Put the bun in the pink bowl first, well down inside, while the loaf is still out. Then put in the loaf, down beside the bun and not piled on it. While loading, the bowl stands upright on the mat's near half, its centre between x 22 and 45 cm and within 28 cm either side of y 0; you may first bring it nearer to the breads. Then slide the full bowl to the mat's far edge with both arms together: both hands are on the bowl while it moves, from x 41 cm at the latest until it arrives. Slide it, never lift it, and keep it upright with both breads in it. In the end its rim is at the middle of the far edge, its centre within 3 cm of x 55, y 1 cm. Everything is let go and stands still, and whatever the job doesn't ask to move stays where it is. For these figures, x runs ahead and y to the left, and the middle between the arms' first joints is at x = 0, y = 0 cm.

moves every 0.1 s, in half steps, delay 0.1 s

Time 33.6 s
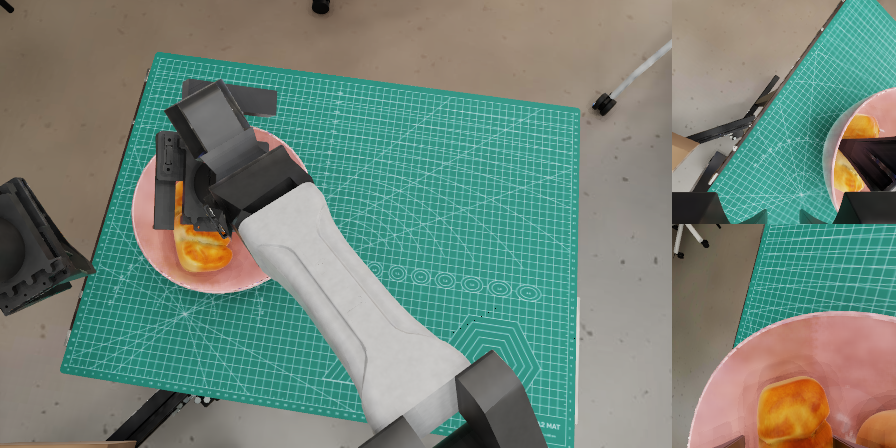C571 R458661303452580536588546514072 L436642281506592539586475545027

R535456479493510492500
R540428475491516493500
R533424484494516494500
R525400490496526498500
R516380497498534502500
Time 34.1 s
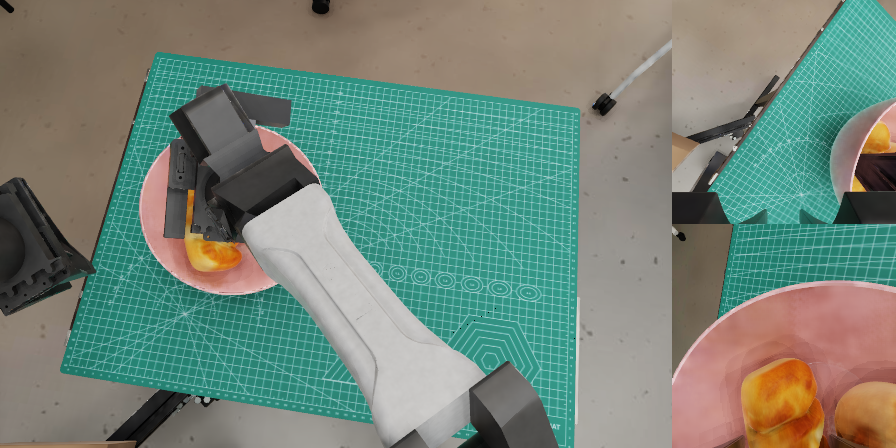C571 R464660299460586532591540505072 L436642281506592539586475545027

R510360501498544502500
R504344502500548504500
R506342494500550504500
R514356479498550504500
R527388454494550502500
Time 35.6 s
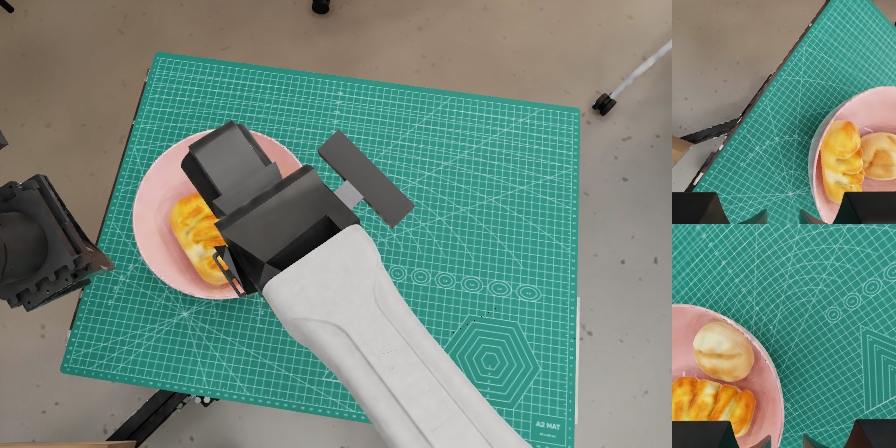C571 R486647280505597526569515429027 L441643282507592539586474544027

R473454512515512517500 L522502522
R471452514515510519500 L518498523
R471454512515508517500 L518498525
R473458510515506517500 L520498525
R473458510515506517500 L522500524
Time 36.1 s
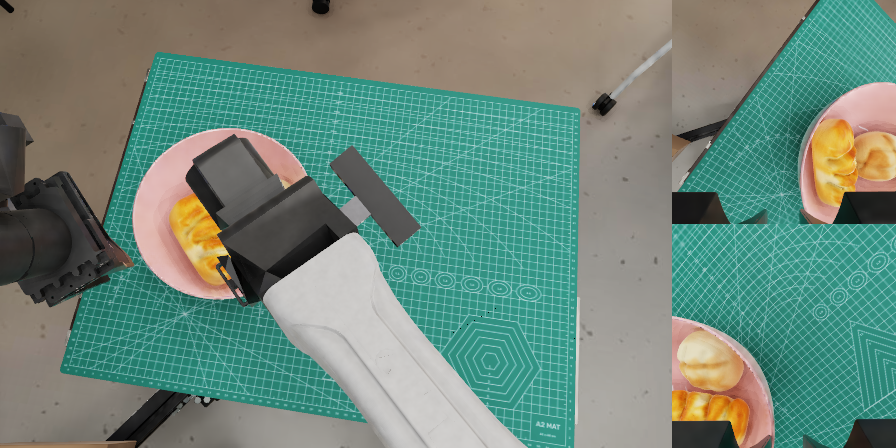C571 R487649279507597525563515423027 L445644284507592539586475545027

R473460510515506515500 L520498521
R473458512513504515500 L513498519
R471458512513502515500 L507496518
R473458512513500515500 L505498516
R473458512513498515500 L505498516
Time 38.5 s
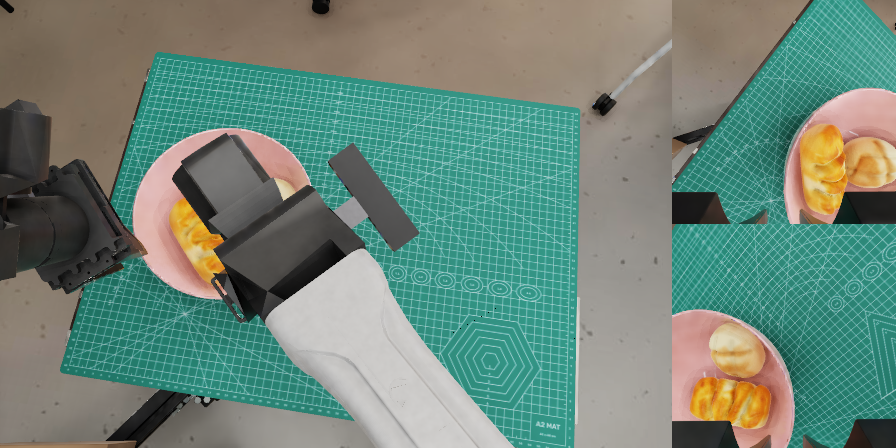C571 R483644281501595532559525424027 L448645287506592540586475545027

R507570510 L507560514
R505566514 L503560510
R503562516 L501550510
R503554514 L501538510
R503550512 L501532510
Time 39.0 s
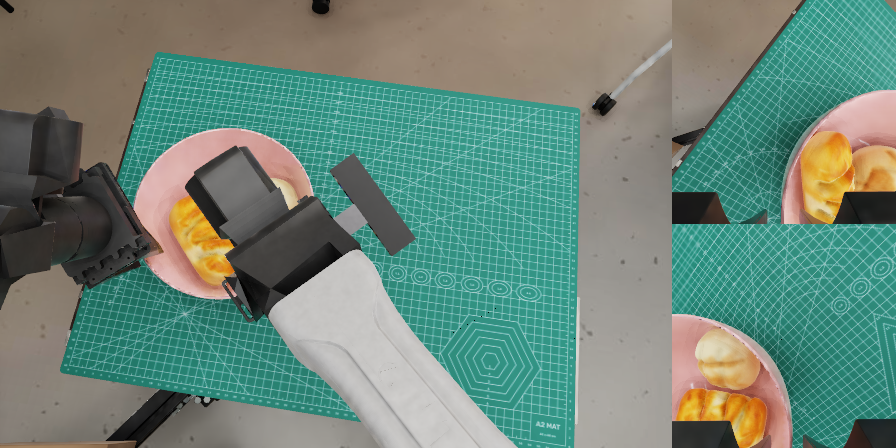C571 R483651282501595532559525423027 L449653290506592539586475545027

R504542506498498498480 L500526502500498500479
R506536502498498496480 L498522496500500500480
R508532499496498496491 L497518492498500500491
R506528502 L501516492
R506528502 L501516492
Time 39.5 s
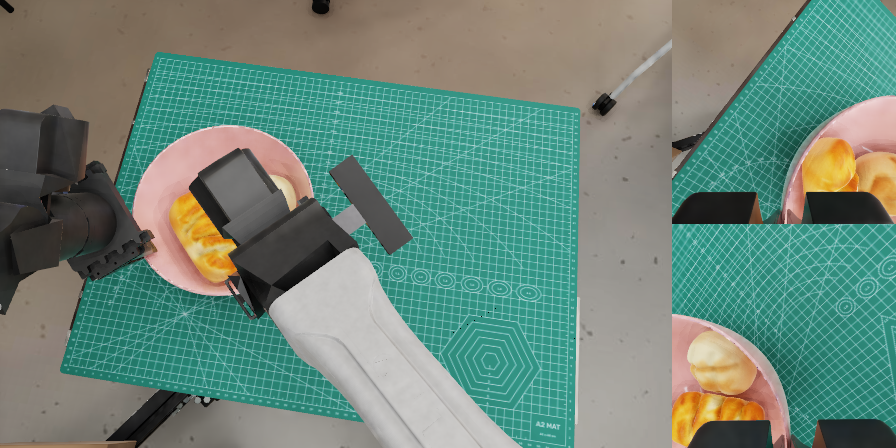C571 R483653283500595532559526423004 L449654292505591540586475545004

R506528502 L501516492
R508518503 L504500494
R510506505 L506482498
R519502511 L512480503
R527500516 L521480512
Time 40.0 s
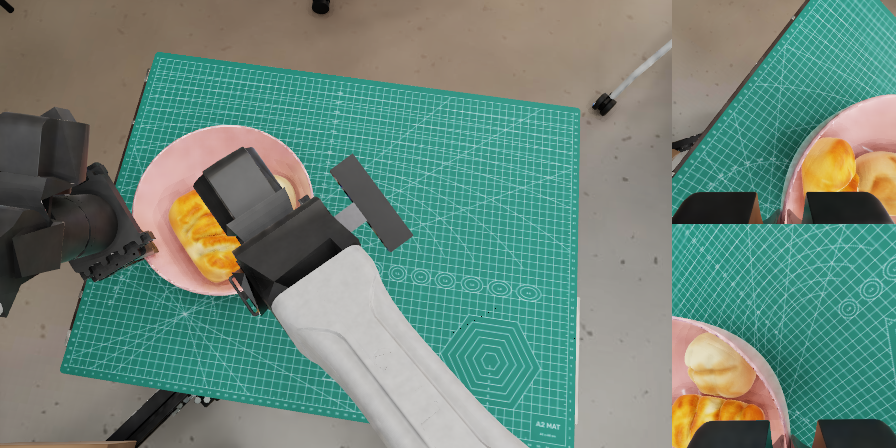C571 R483655284500595532560526424004 L449655292505591541586475545004

R538500527 L532482526
R547498539 L543486535
R558496550 L556486548
R564494553 L564488553
R570494557 L571486563
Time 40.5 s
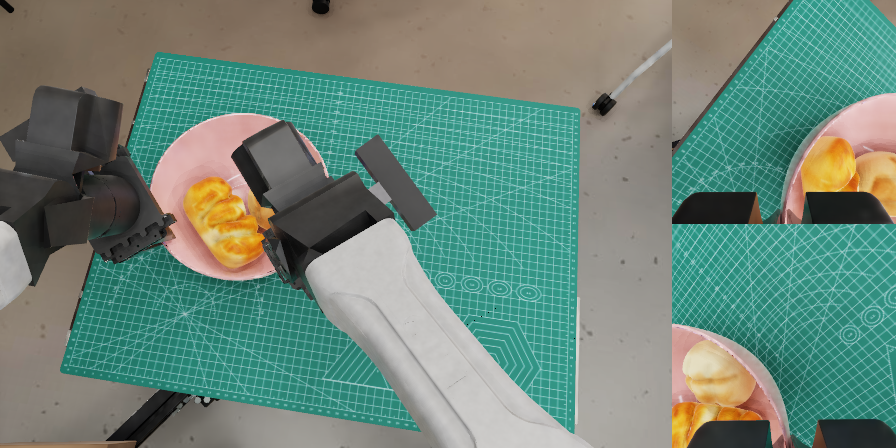C571 R490656290499595530559525423005 L455654297504592539586477545005

R573492561 L573486565
R556492548 L558486550
R556492546 L558484548
R556492548 L558484550
R549492542 L552484546
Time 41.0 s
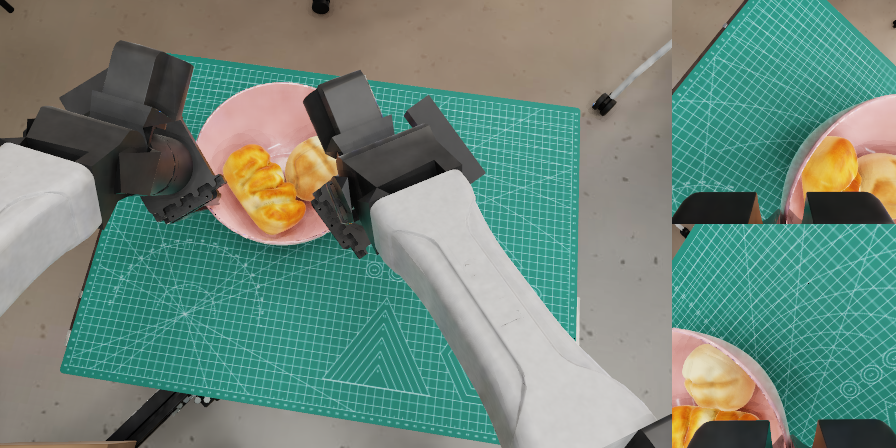C571 R501656300499595530559525423004 L466655307504592539587477545005

R558492546 L560484550
R562492546 L564486549
R551492540 L553484544
R555492540 L558486546
R555492538 L559484542
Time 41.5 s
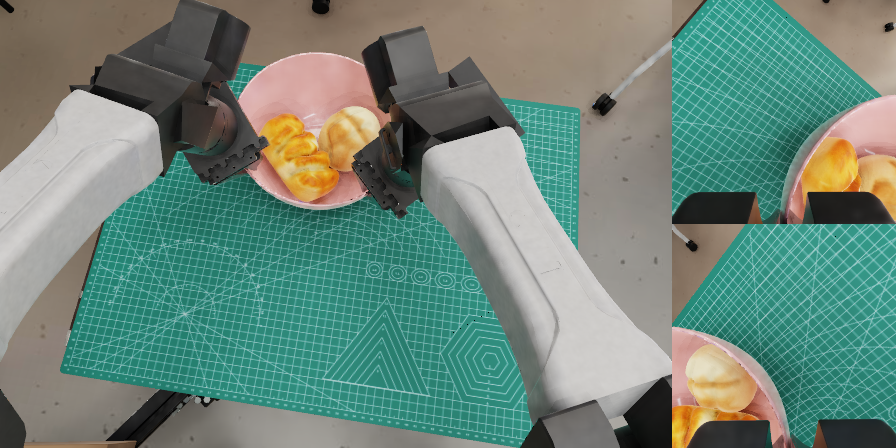C571 R511656310500595531559526423005 L476655318504592540587477544005

R553492542 L556486546
R553494538 L555488542
R538494519 L540486523
R525494508 L525488510
R508496495 L510496497
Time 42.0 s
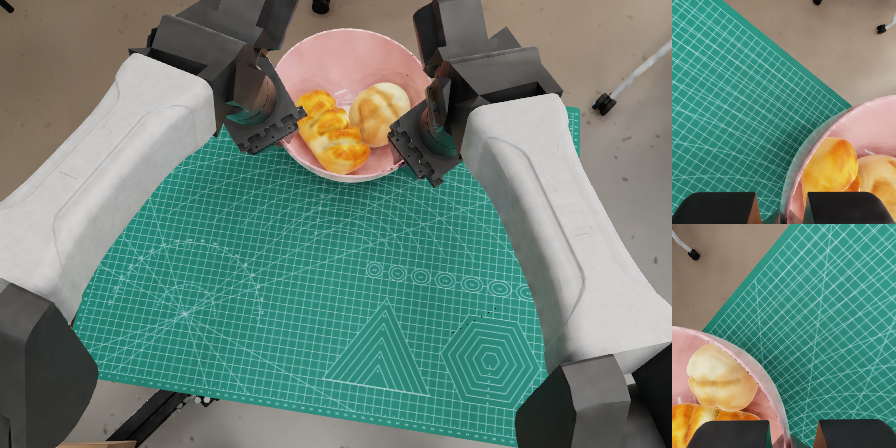C571 R520656319499595532559526424005 L485655326505591540587476544005

R497500488 L499506492
R497498488498502498525 L501506492500498498525
R499498490498502498525 L502502494500498498525
R501494492498502498514 L504486500502498498515
R500488496 L506476506
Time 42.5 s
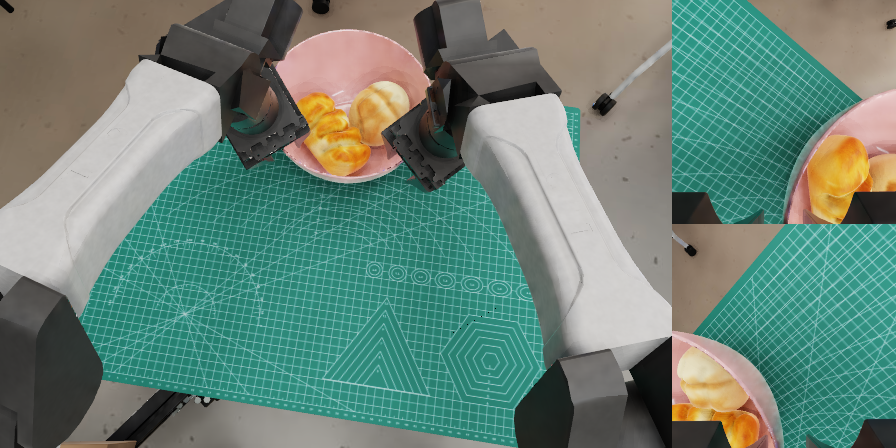C571 R520657318499595531560525424031 L485659325503592538586478546030

R500488496 L506476504
R500488496 L506476504
R500488496 L504478504
R499472488 L500462494
R499454484 L497452482
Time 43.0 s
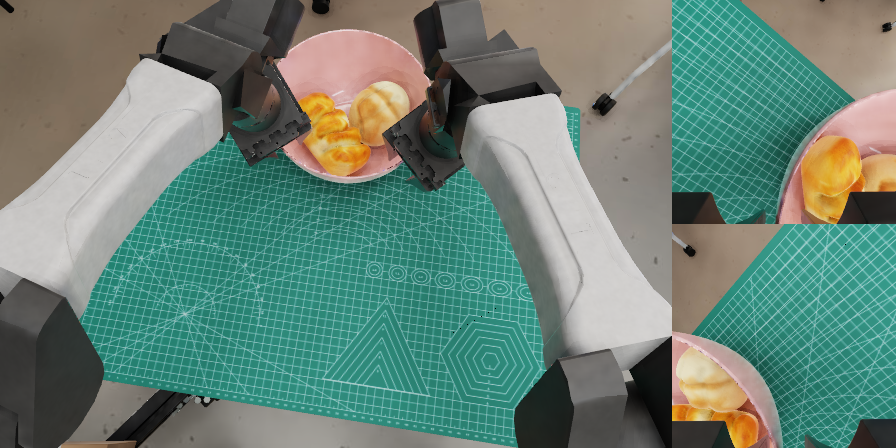C571 R521658318500595530560524424030 L486658325504592539586477546030

R496428476 L492430469
R496400472 L489410459
R494392472506502500500 L489412459
R494392474508502501500 L489424461
R495418480508500501500 L490456473
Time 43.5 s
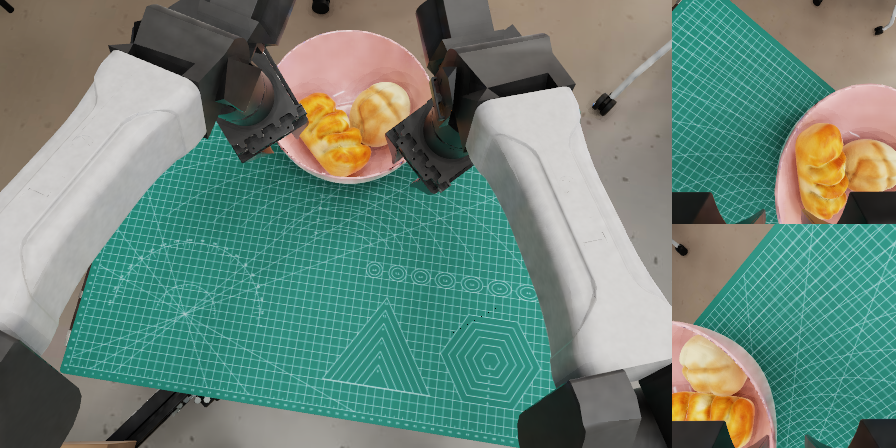C571 R521648314501596528559522423030 L486644321505591541586475545030

R497446484 L490480479
R497466488 L491494485
R497474492 L493496486
R496472494 L493494490
R496472496 L495494490
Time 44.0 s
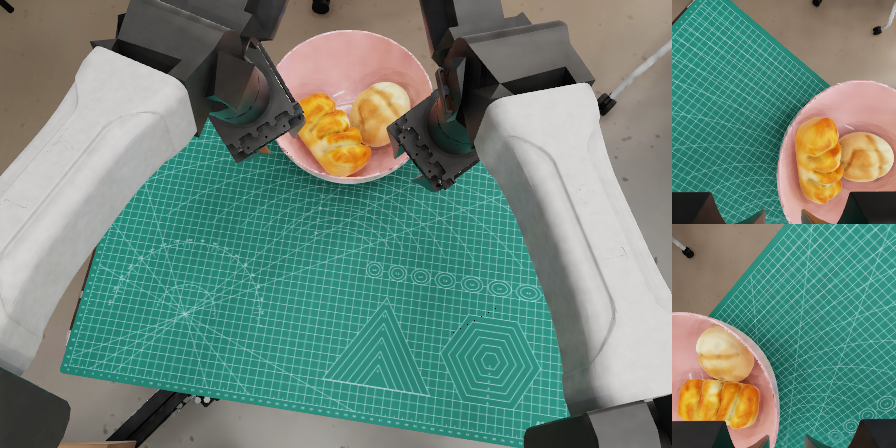C571 R521645313501596529559522423030 L485643319505592540586476545030

R496472496 L495494492
R496474500 L498494494
R498480502 L498492498
R500490502 L498492500
hold
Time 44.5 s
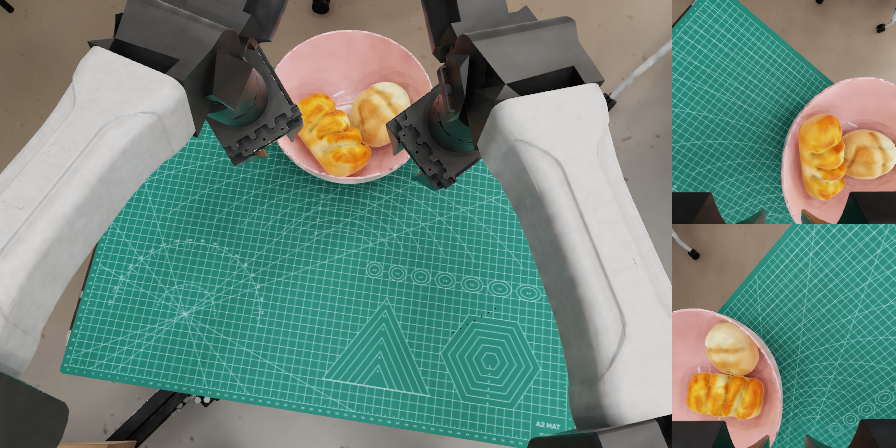C571 R520641312500595531559524423030 L485642318504592539586476546030

R500506500
R500506500
R500504500
R500504500
R500504500
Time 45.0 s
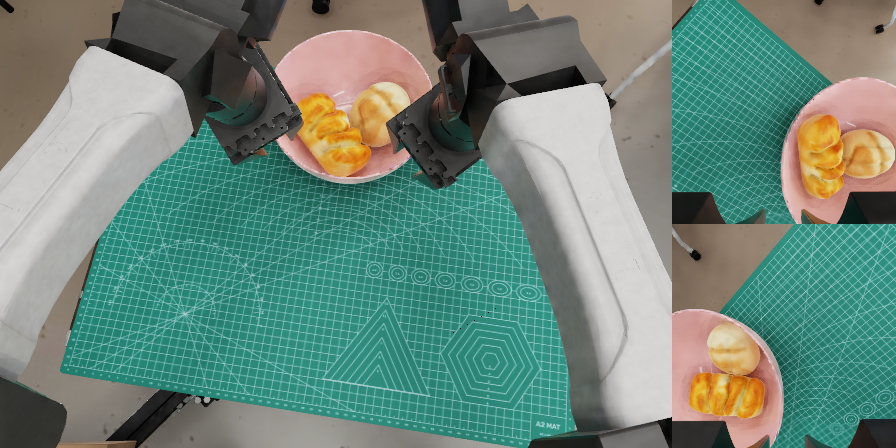C571 R520641312500595531559525423030 L485642318505592539586476546030

R500504500
R500504500
R500504500
R500504500
R500504500
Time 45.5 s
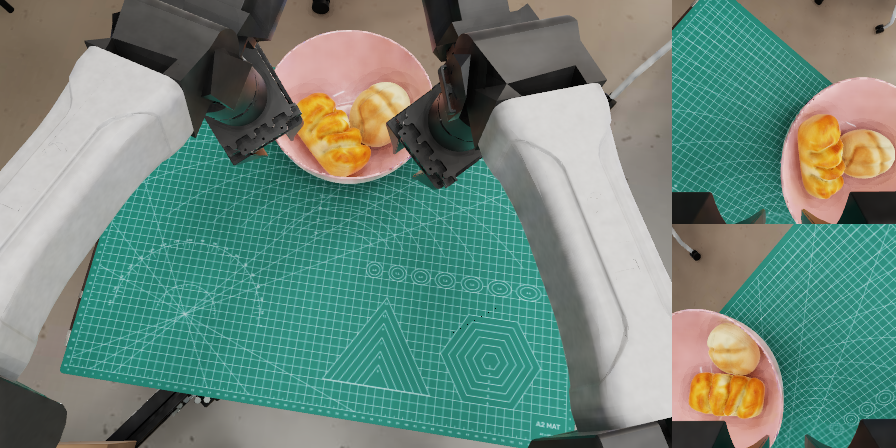C571 R520641312500595531559525423030 L485642318505592539586476546030

R500504500
R500504500
R500504500
R500504500
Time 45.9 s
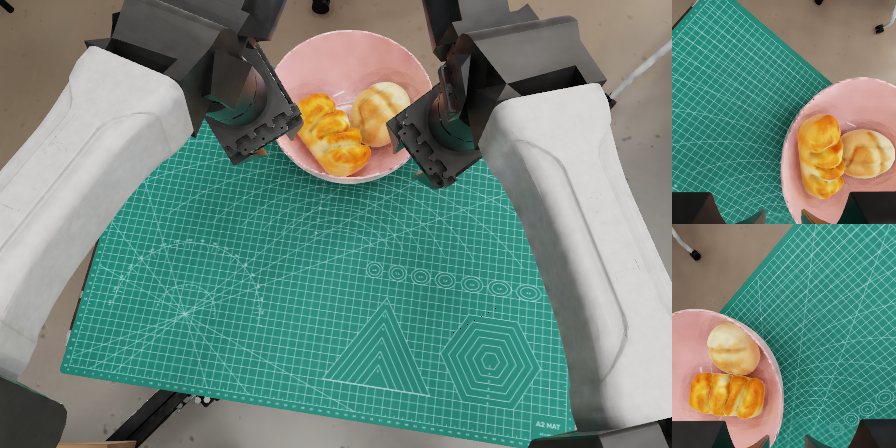C571 R520641312500595531559525423030 L485642318505592539586476546030

R500504500
R500504500
R500504500
R500504500
R500504500
done
